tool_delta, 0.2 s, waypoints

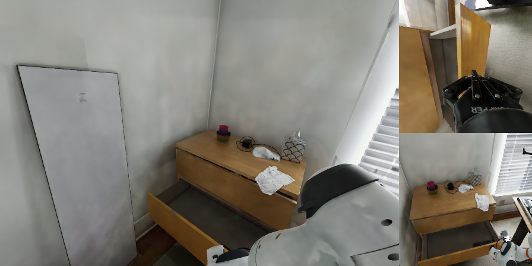R 198 789 443, 41 73 54, -45 68 -58, 0. Camera 497, 2 35 94, 100 -7 0

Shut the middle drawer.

R499484549505501499499
